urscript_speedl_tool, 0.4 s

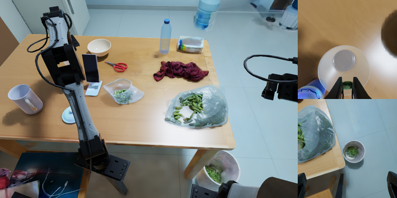R 387 380 290, 17 88 44, 95 -2 -32, 98. L -410 556 705, -26 92 31, 75 -1 66, 14. Camera 698, 0 80 60, 100 0 0

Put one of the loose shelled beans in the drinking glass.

speedl(in_tool([0.000, 0.000, 0.000, 0.00, 0.00, 0.00]), a=5) # right
rq_move(0) # right
speedl(in_tool([0.001, 0.000, 0.002, 0.01, 0.00, 0.00]), a=5) # left
rq_move(222) # left
